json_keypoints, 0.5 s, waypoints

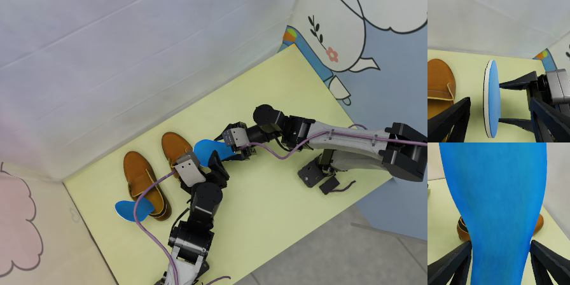R 240 -40 171, 28 87 -40, 95 -31 -1, 60. L 237 21 257, 65 -53 -55, -26 -83 50, 61. Camera 160 53 1051, 13 -10 -99, -60 -80 0
{"right": {"points": [205.9, -145.1, 219.2, 202.0, -28.0, 171.5, 277.5, -52.9, 170.5]}, "left": {"points": [159.6, 84.7, 322.7, 226.9, -12.5, 277.4, 247.8, 54.1, 237.2]}}

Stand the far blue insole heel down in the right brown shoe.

{"right": {"points": [205.9, -145.2, 219.7, 203.5, -28.7, 172.0, 275.9, -52.6, 170.9]}, "left": {"points": [161.2, 85.7, 320.5, 235.4, 13.6, 258.8, 240.8, 30.2, 249.1]}}
